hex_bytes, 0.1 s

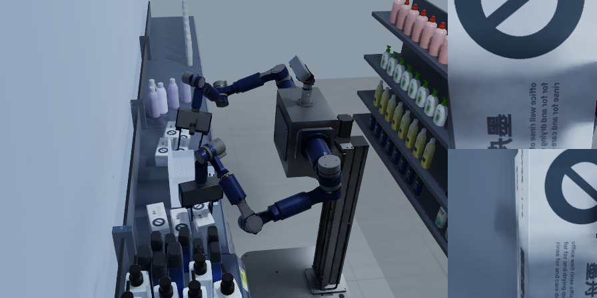R -160 1155 1705, -19 95 -27, -98 -19 1, 86. L -87 1154 1255, -4 99 16, 95 -1 32, 66. Camera 1227, 0 56 83, 100 0 0

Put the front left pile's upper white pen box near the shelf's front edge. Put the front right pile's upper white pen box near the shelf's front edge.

8167C37E680E7FE7F30007C685282F7C980585867E
